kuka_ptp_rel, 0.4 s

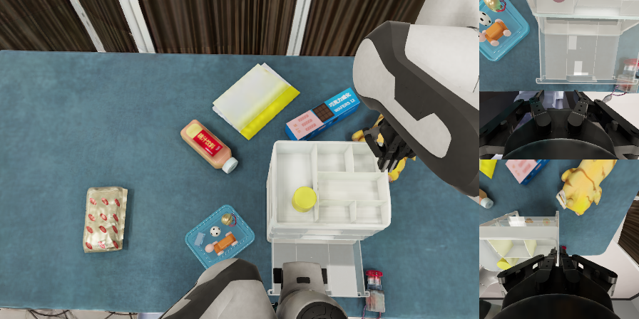R joints 13 1 -14 -123 -2 103 -50, 445 -267 242, -35 -2 -94, 7 -100 0, 5. L joints -112 8 43 -155 -8 163 -110, 175 -123 60, 5 -1 -100, 8 -100 2, 65. Camera 184 -22 852, 37 4 -93, 9 -100 -1

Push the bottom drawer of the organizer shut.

R: GRIP(0.0)
L: PTP_REL {A1 -7.29, A2 7.82, A3 9.84, A4 0.93, A5 12.89, A6 5.97, A7 -11.45}
